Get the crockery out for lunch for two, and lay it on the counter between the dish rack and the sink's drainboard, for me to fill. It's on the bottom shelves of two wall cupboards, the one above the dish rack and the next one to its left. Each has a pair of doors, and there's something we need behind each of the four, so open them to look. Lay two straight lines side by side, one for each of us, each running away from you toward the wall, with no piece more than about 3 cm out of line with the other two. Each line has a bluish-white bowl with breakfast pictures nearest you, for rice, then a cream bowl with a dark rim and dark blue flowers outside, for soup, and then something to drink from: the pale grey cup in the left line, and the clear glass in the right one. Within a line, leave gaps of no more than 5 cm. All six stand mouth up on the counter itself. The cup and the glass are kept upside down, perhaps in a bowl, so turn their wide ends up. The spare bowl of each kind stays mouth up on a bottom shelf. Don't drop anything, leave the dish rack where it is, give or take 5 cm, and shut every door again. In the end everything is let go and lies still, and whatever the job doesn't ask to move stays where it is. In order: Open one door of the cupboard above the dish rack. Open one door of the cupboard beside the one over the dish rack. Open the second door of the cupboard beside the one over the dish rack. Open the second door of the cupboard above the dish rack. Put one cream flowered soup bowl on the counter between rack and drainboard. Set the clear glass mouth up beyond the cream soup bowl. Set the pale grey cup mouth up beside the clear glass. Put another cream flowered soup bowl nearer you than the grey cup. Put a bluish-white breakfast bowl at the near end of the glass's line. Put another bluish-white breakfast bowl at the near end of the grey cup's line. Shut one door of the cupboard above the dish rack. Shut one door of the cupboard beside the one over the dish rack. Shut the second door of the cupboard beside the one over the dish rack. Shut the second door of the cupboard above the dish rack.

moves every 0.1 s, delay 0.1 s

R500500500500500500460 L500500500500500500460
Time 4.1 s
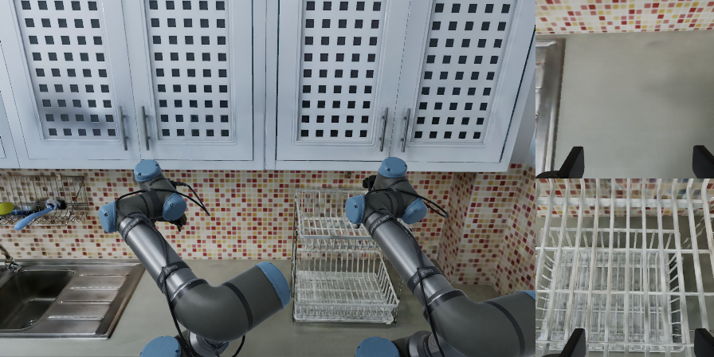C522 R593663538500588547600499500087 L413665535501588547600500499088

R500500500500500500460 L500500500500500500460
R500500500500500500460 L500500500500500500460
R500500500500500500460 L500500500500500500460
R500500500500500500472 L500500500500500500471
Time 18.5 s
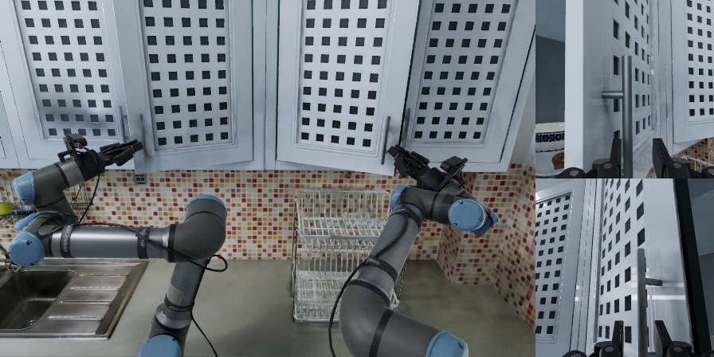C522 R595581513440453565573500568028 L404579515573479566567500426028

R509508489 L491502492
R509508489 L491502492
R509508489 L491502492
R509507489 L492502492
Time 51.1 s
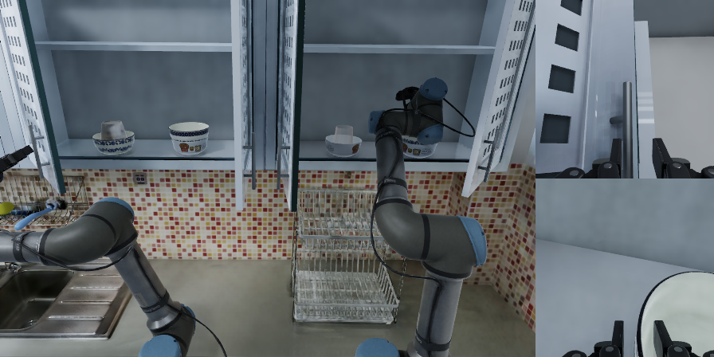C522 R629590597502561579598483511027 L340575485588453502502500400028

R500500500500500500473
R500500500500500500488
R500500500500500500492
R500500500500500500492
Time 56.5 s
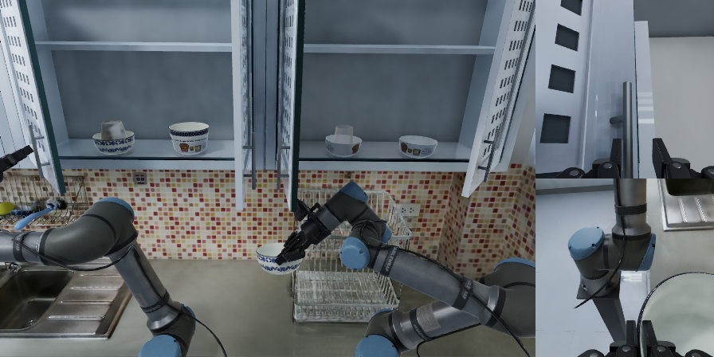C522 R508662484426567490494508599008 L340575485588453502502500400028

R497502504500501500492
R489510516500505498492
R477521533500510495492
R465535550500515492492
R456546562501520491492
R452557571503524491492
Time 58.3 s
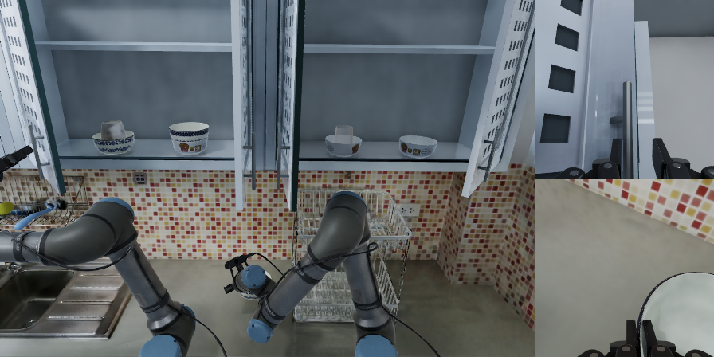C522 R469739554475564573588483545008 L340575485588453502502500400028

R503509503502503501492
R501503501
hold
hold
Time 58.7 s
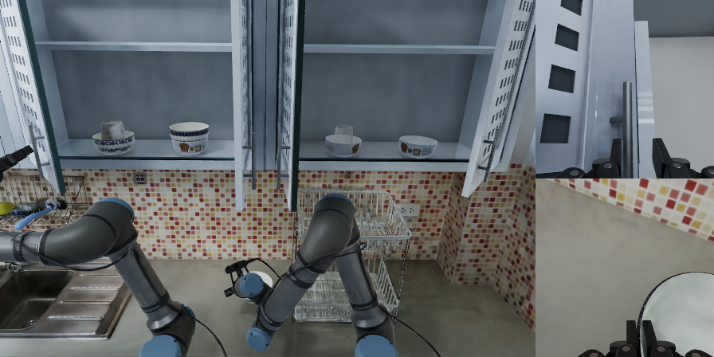C522 R470743556477561576590483541008 L340575485588453502502500400028

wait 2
R501507500
R500522500500500499492
R501529500499500498492
R501520500
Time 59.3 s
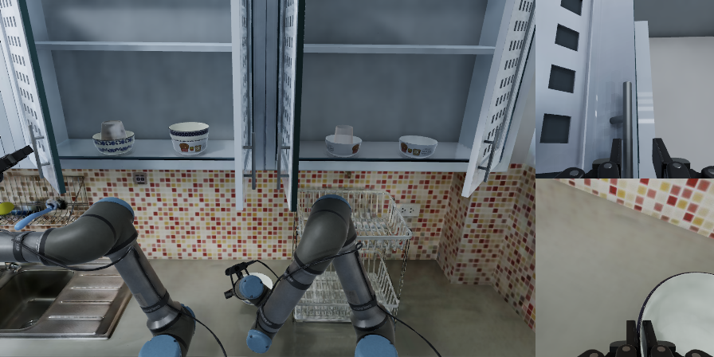C522 R470747556478561576590483541008 L340575485588453502502500400028

R500506500
hold
hold
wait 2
R500501500500500500540
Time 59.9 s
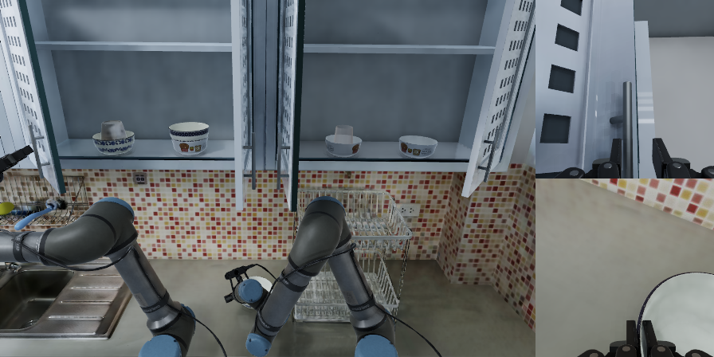C522 R470750556478562575590482541008 L340575485588453502502500400028

R500500500500500500540
R501494498500500500540
R501488497500500500540
R501484495500500500540
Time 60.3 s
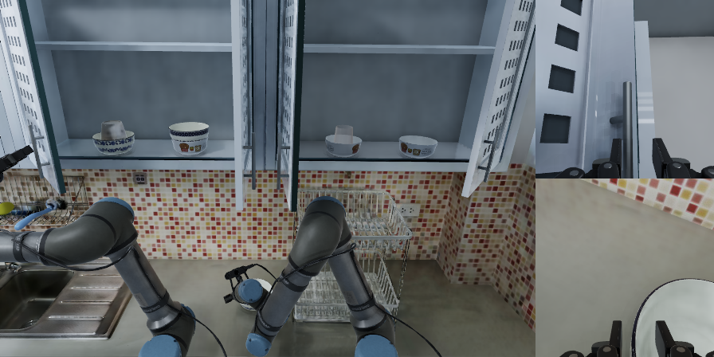C522 R471749556478562575590482541037 L340575485588453502502500400028

R500484495500500500540
R501489496500500500532
R501488497500500500520
R501488496500500500508
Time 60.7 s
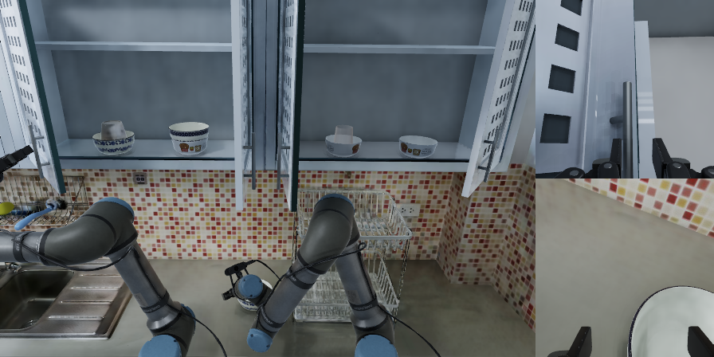C522 R471744554478562575590482541083 L340575485588453502502500400028

R501484495
R501488496
R501493498
R500498499
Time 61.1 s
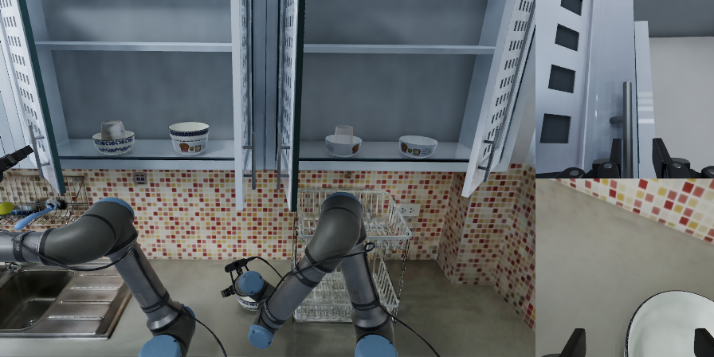C522 R471740553478562575590482541087 L340575485588453502502500400028

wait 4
R500497500
R500488500500498500500
R501475500499495499500
R502461499499493498500
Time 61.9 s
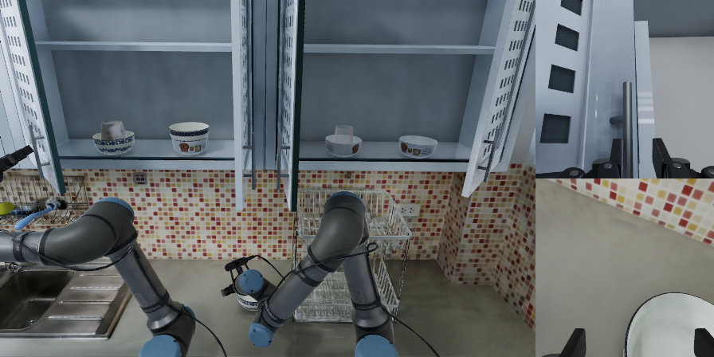C522 R471737553477562575589482542087 L340575485588453502502500400028

R505448498498491498500
R509437496499489498500
R516428494499487497500
R523421490500485497500
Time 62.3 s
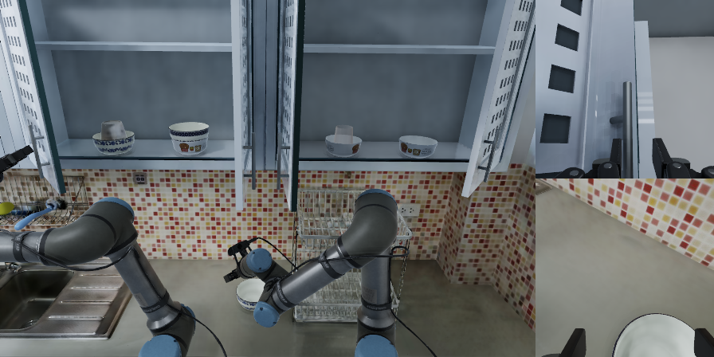C522 R474718552471565570583480553087 L340575485588453502502500400028

R531416485501484497500
R540414480502483498500
R548416475503483498500
R555419469504482498500
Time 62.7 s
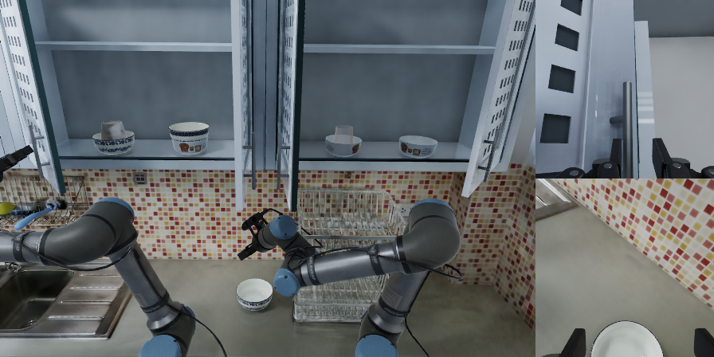C522 R486688546459565564569476568087 L340575485588453502502500400028

R559425464505482499500
R563432460506483499500
R564442458507484499500
R563451456507485499500
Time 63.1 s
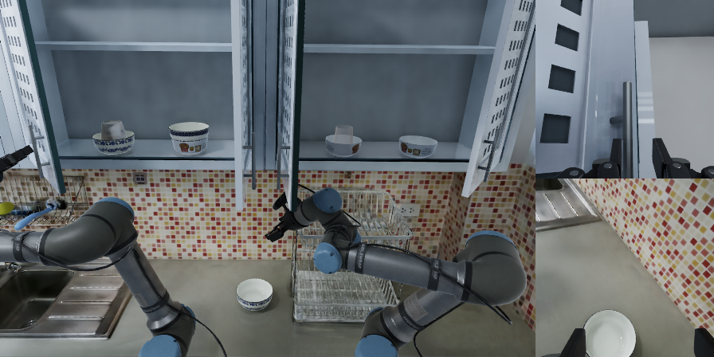C522 R508661534447562558553471580087 L340575485588453502502500400028

R558461457507486500500
R552469460506488500500
R543478467506491500500
R533485474504493500500
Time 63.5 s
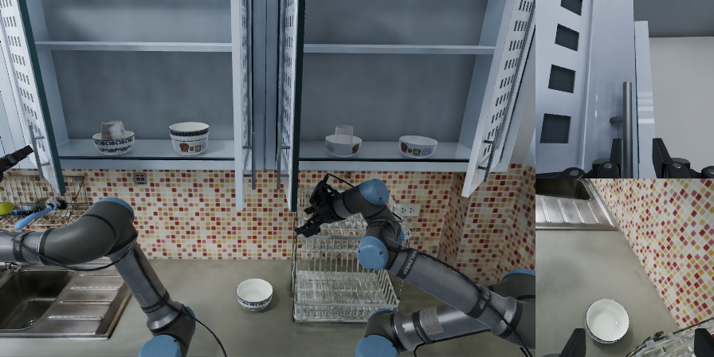C522 R530648519437557553539464585087 L340575485588453502502500400028

R520492484503496500500
R508496493
R501498499
hold
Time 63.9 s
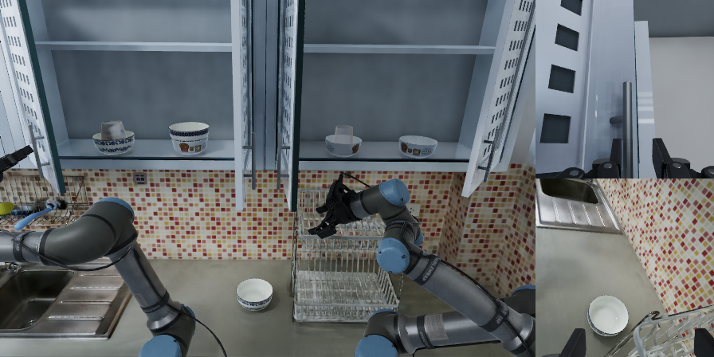C522 R537645514435555552534461585087 L340575485588453502502500400028

hold
hold
hold
R501495503500501500500
R505483511499506502500
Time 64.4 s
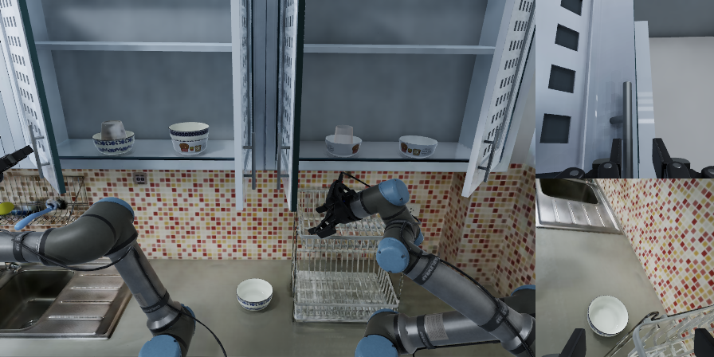C522 R537644514435555552534461585087 L340575485588453502502500400028

R509465523497513504500
R514448536495521506500
R520436547494527507500
R526430557495531509500
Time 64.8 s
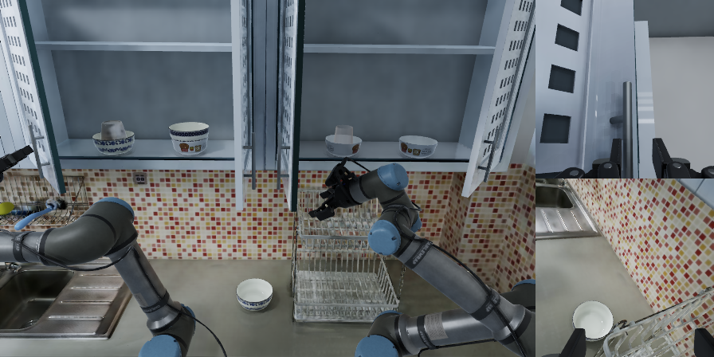C522 R540631524442555561551466579087 L340575485588453502502500400028

R531426565495534511500
R537427571496535512500
R542430573496536513500
R548438572498535512500
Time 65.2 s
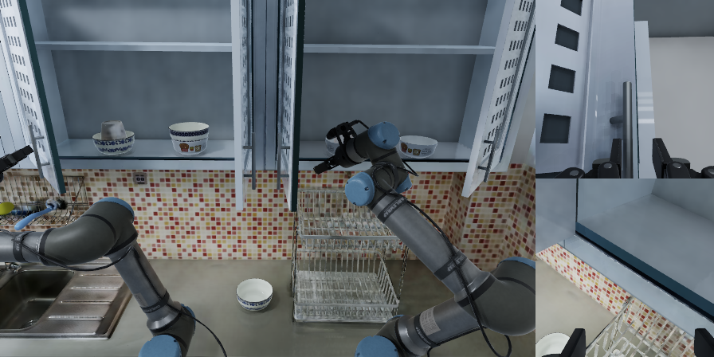C522 R551604548465552577583480552087 L340575485588453502502500400028

R550446568499533512500
R550457561500529511500
R546467551500525510500
R538478538500519507500
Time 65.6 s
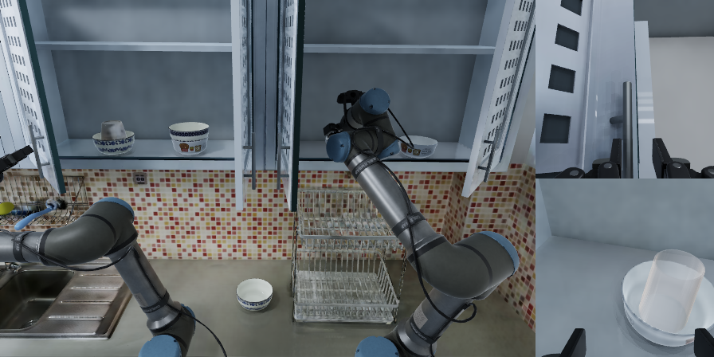C522 R567584573490551586599495514087 L340575485588453502502500400028

R525487523501512504500
R511494510501505502500
R503498502
hold
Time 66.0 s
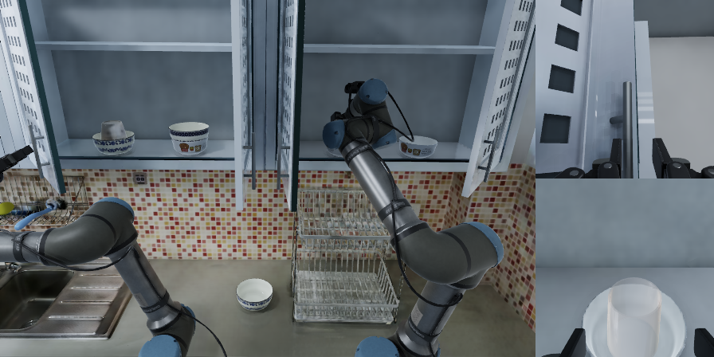C522 R575580581500550587600500500087 L340575485588453502502500400028

hold
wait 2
R499512520
R499536558
R501548573
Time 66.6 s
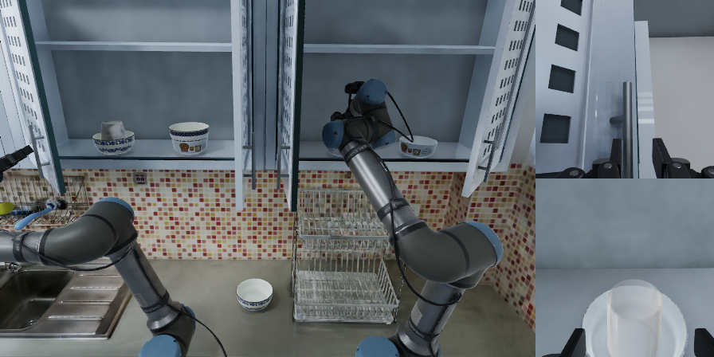C522 R575582585500550587600500500087 L340575485588453502502500400028

R502534548
R501511514
hold
hold
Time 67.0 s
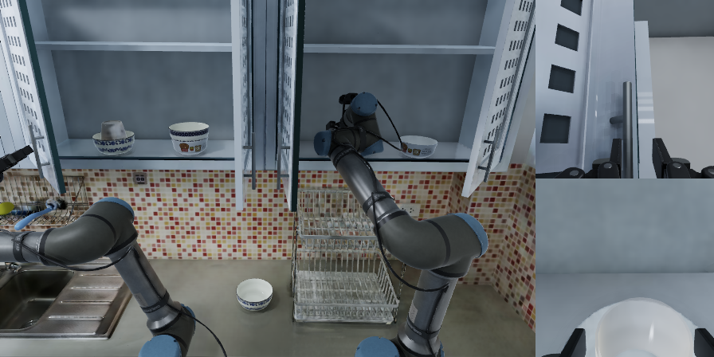C522 R575592601500550587600500500087 L340575485588453502502500400028

hold
R500501499500500500460
R500500499500500500460
R500500500500500500460
R500499500500500500460
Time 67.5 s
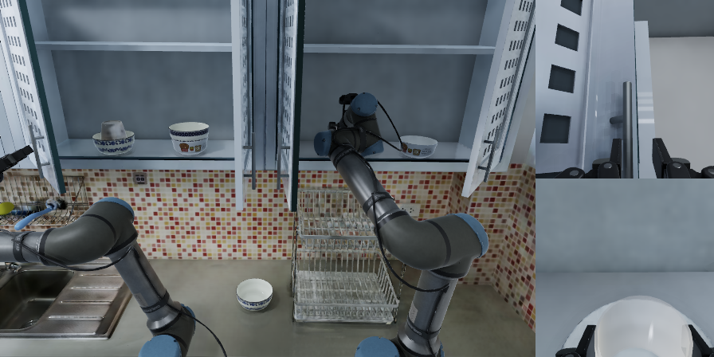C522 R575592600500550587600500500070 L340575485588453502502500400028

R500500500500500500460
R500500500500500500460
R500494500500500500460
R500487500
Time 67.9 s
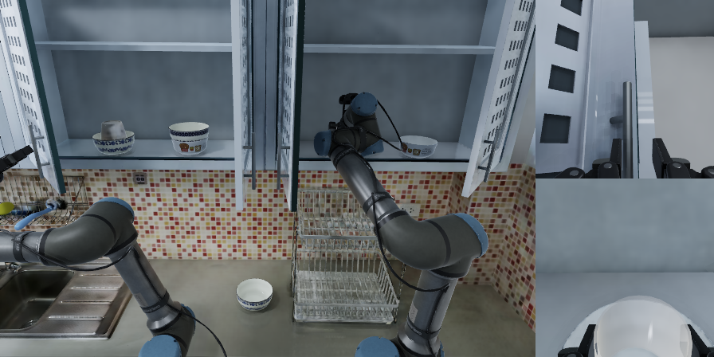C522 R575592600500550587600500500069 L340575485588453502502500400028

R500483501
R500484501
R500485501
R500484500
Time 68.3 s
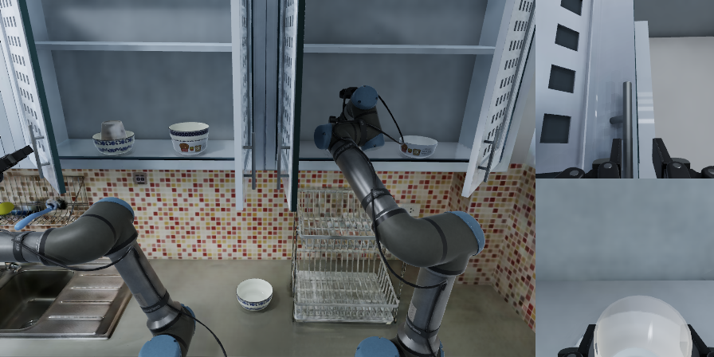C522 R575586600500550587600500500069 L340575485588453502502500400028

R500484500
R500484500
R500484501
R500484501
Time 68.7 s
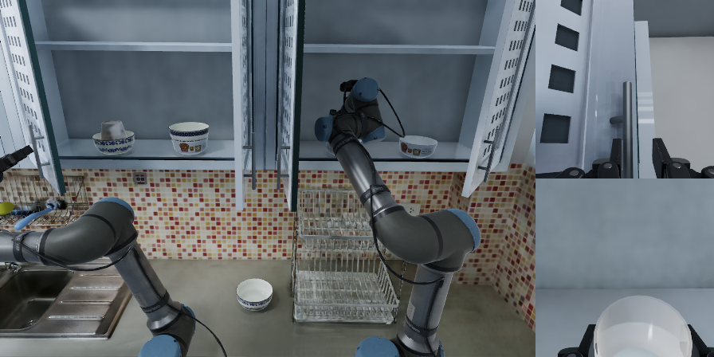C522 R575580600500550587600500500069 L340575485588453502502500400028

R500485501
R500489500
R500495500
hold
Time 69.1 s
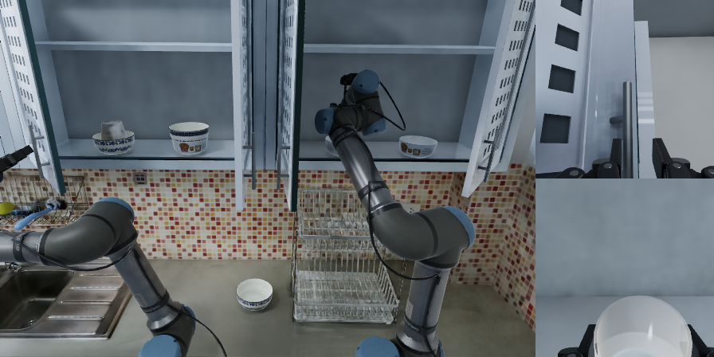C522 R575575601500550587600500500069 L340575485588453502502500400028

hold
hold
R499499495501500501490
R498496479502500503490
R498492457505501506490
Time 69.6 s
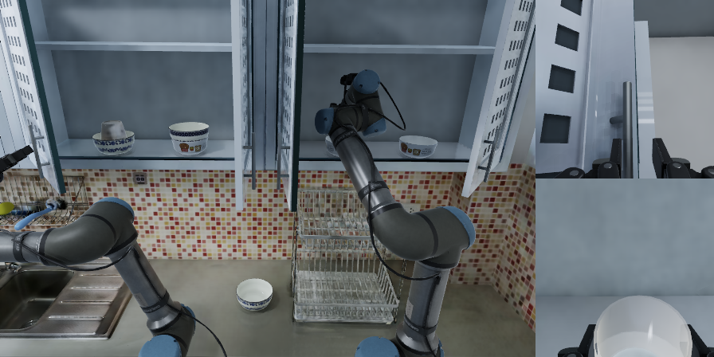C522 R574575599499549587600501500069 L340575485588453502502500400028

R500490436507501509490
R503495422508501512490
R507502415509501514490
R512512414509501515490
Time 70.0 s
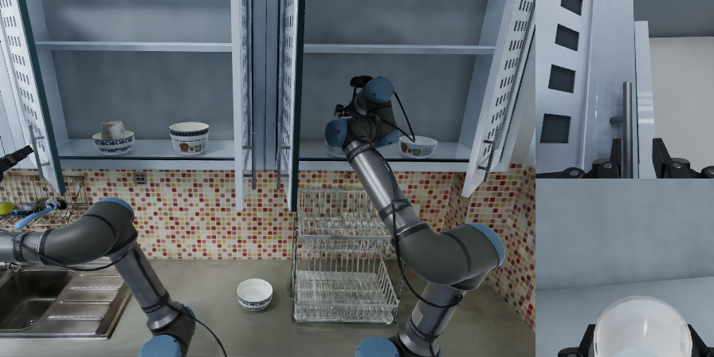C522 R576573577495542590599513500069 L340575485588453502502500400028

R516520420509500515490
R518526430507500514490
R517528442506500513490
R514526457505500511490
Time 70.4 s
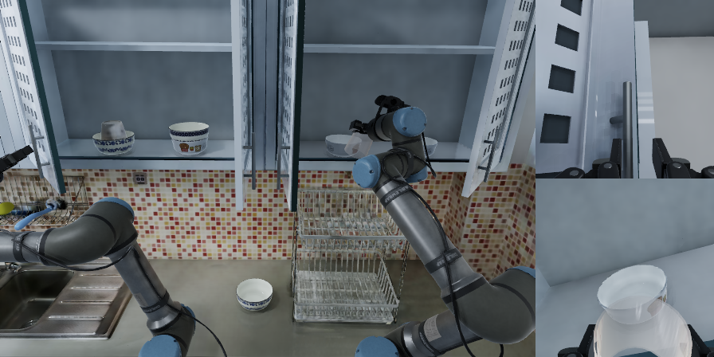C522 R582581549488532594595531501069 L340575485588453502502500400028

R509518475503499507490
R504507489502500503490
R501501497
hold
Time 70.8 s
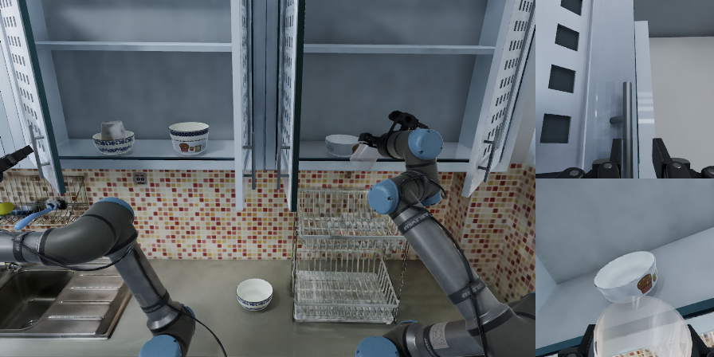C522 R586586540485528595592538503069 L340575485588453502502500400028

hold
hold
R487509505498497502490
R452532516495490507490
R404565524489482512490
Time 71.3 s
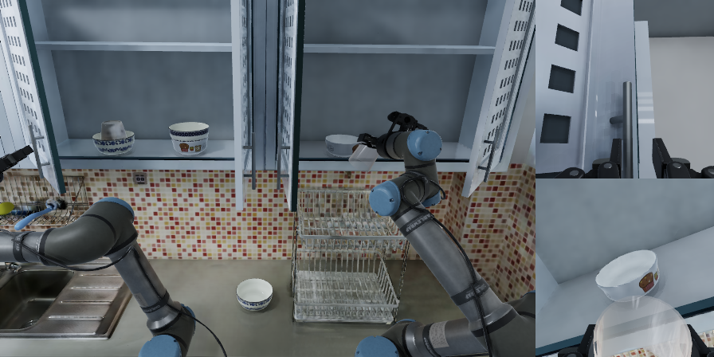C522 R583589541483528594592540504069 L340575485588453502502500400028

R363596519483475516490
R403569508487482511490
R398578491484481511490
R391591473481479510490
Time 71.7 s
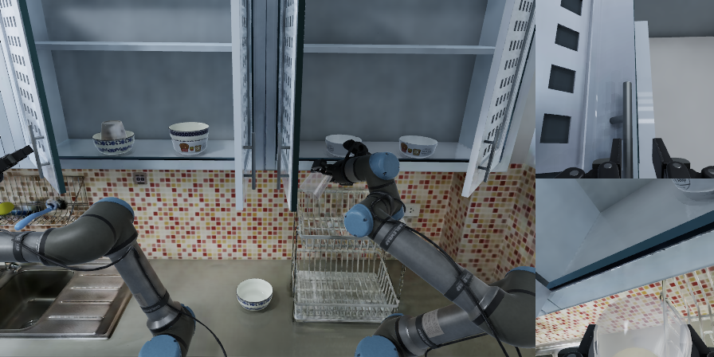C522 R544616544456539581581555518069 L340575485588453502502500400028

R404582474483482508490
R425571465484485506490
R438563461485487505490
R438566458485486504490
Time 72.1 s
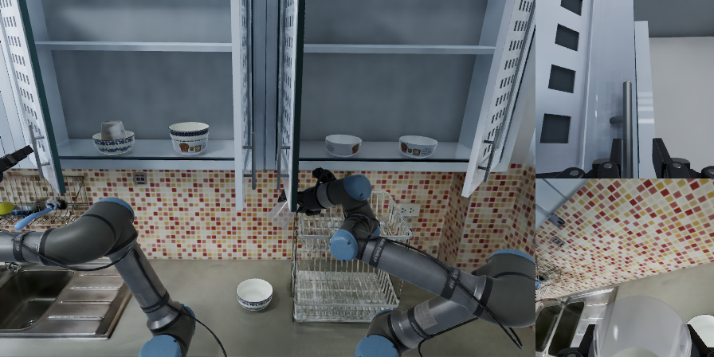C522 R512645533436550559572567521069 L340575485588453502502500400028

R474529479493494502490
R494507495
hold
hold
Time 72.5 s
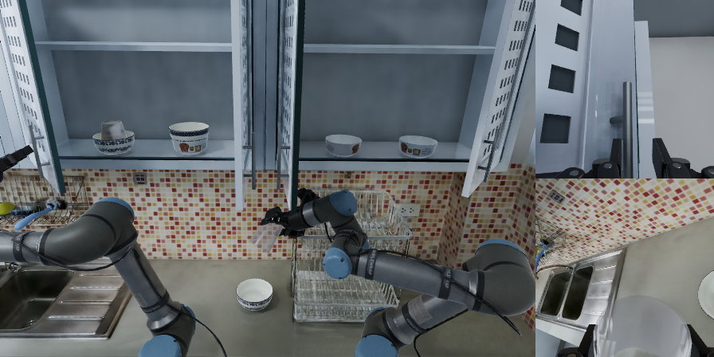C522 R502657524431554548568570520069 L340575485588453502502500400028

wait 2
R493500508502502499490
R478504527505507498490
R461510548510512498490
R452516558512515498490
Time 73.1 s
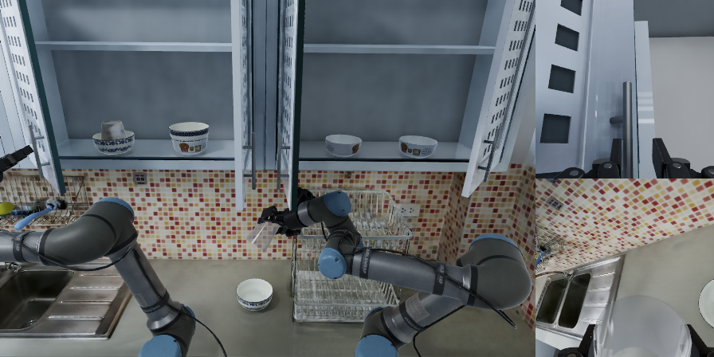C522 R497657530434552554570569519069 L340575485588453502502500400028

R455518552512515498490
R469514534508511498490
R485507515504505499490
R497501503
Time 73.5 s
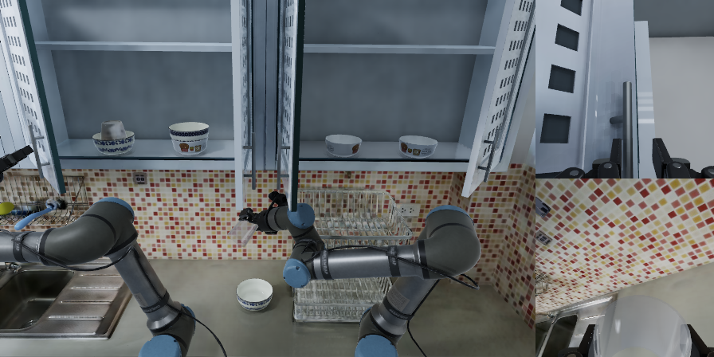C522 R482663546445546570574565516069 L340575485588453502502500400028

hold
hold
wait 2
L499504500502499500500
L497517500506497498500
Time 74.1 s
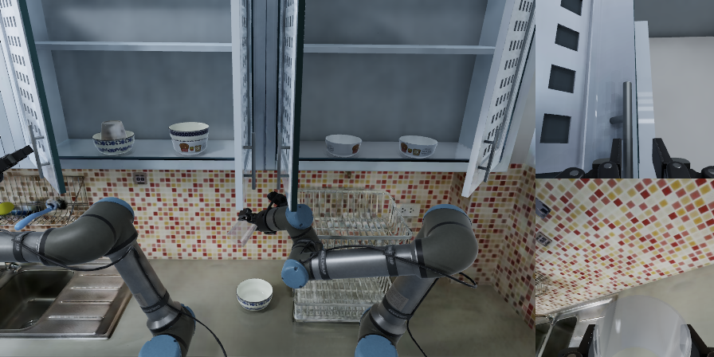C522 R482663546445545570574565517069 L340575485588453502502500400028

L494534500512493495500
L494549500518490493500
L498557499521488492500
L503561498523486492500
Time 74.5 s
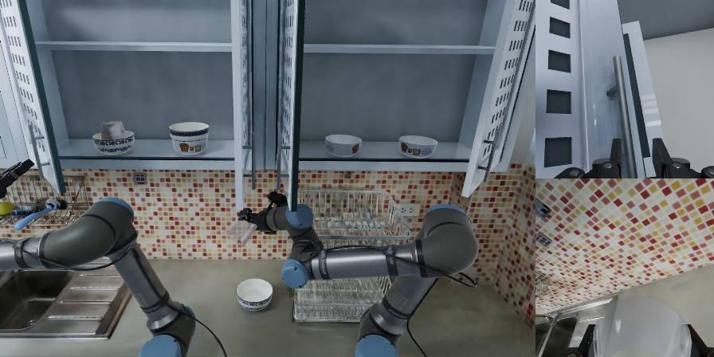C522 R482663546445545570574565517069 L338588484585448501512516402028

L507560498522486491500
L511553498520486492500
L511542498515489493500
L509526498510493496500
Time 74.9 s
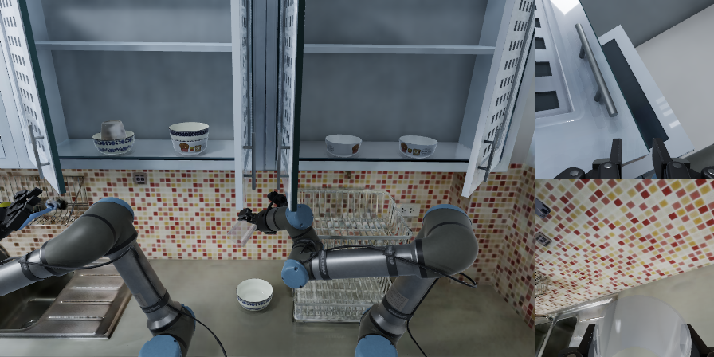C522 R482663546445545570574565517069 L341609484580440501530540413028

L505511499504497498500
L502502499
hold
hold
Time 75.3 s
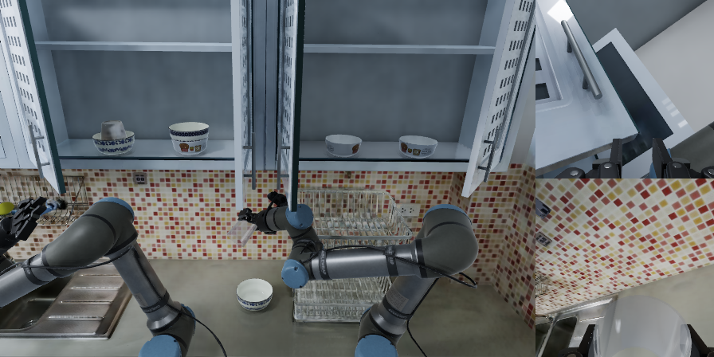C522 R482663546445545570574565517069 L343614484578438500535544417028

hold
L501501501501499501500
L504503505502498501500
L509506510504497501500
L513510516505496501500
L519513520507495503500
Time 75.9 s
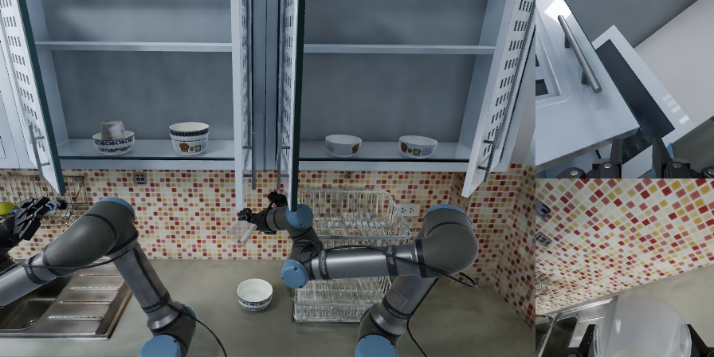C522 R482663546445545570574565517069 L345615486579439501537547420028

L524516524509493504500
L529519527511492504500
L533522530512491504500
L538524532514490505500
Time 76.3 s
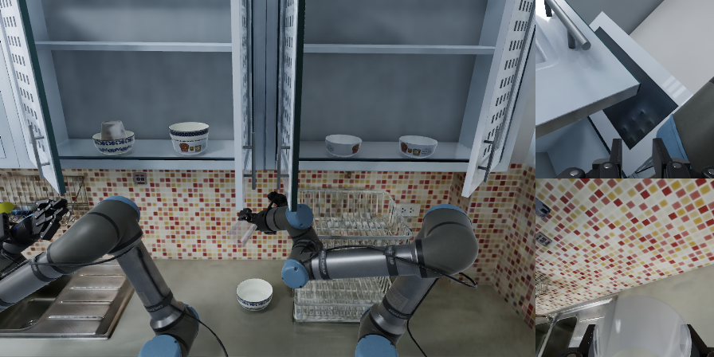C522 R482663546445545570574565517069 L353621495582443501541557429028

L542526533516489505500
L547528533518489506500
L550529532519489506500
L554531532521489507500
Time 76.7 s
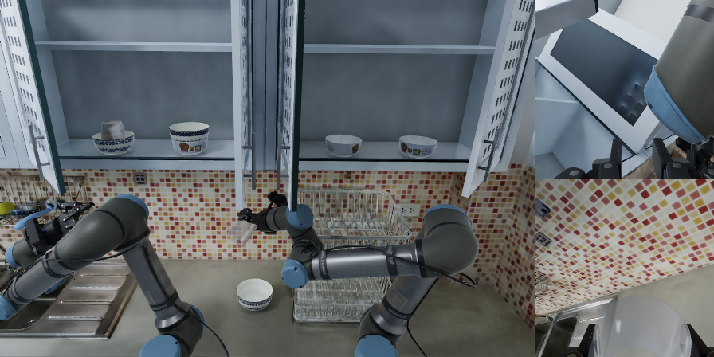C522 R482663546445545570574565517069 L368631508586449501544573448028

L557532530522488506500
L560533528523488507500
L561533525524489507500
L562533522526490508500
